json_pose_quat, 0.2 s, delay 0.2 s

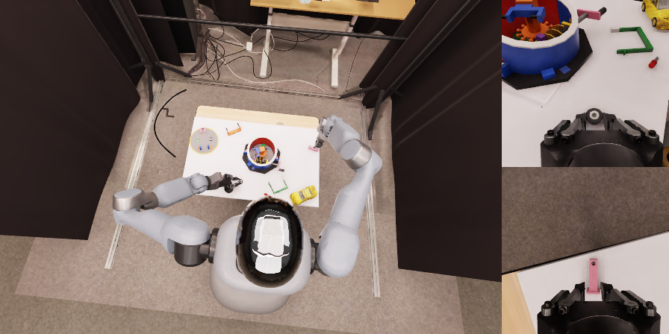R 614 -291 58, 9 3 -100, -96 26 -8, 22. L 363 126 11, 29 -64 -71, -91 -42 0, 25. Camera -1 42 1400, 31 2 -95, 10 -99 1
{"right": {"position": [0.614, -0.291, 0.058], "rotation": [0.045, -0.606, 0.794, -0.014], "gripper": 0.022}, "left": {"position": [0.363, 0.126, 0.011], "rotation": [0.207, 0.778, -0.498, 0.321], "gripper": 0.025}}

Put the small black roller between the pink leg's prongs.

{"right": {"position": [0.611, -0.292, 0.056], "rotation": [0.042, -0.609, 0.792, -0.013]}, "left": {"position": [0.363, 0.125, 0.011], "gripper": 0.014}}
